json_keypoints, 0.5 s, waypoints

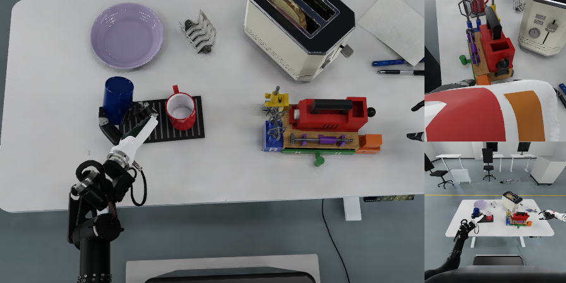R 445 -417 165, 25 76 -59, 95 -31 0, 54, tips -52 97 198, -57 168 213, -55 106 159, -75 108 152, -96 111 146. L 530 251 90, 74 55 -38, 38 -81 -45, 68, tips 33 93 188, 36 190 197, 42 129 142, 58 138 132, 77 146 123. Camera 166 35 1075, 26 -1 -97, -3 -100 0
{"right": {"points": [414.6, -508.4, 236.2, 409.5, -405.0, 165.2, 480.2, -428.3, 165.0], "thumb": [-51.9, 96.6, 198.0], "index": [-57.1, 168.0, 212.8], "middle": [-54.6, 106.4, 158.7], "ring": [-75.1, 107.8, 151.8], "little": [-95.5, 111.3, 145.9]}, "left": {"points": [440.5, 184.1, 134.8, 546.4, 214.9, 70.0, 512.9, 286.4, 109.4], "thumb": [32.5, 92.9, 188.3], "index": [35.9, 190.5, 196.8], "middle": [42.3, 128.9, 142.0], "ring": [57.6, 138.0, 132.0], "little": [77.0, 145.7, 123.0]}}

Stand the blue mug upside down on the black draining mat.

{"right": {"points": [414.7, -508.6, 236.2, 406.7, -404.3, 165.0, 483.0, -429.5, 164.9], "thumb": [-51.8, 97.3, 197.9], "index": [-57.1, 167.2, 212.9]}, "left": {"points": [439.6, 184.6, 143.8, 546.6, 195.8, 77.4, 515.4, 268.4, 87.1], "index": [35.9, 190.3, 196.8], "ring": [57.5, 137.9, 131.9]}}
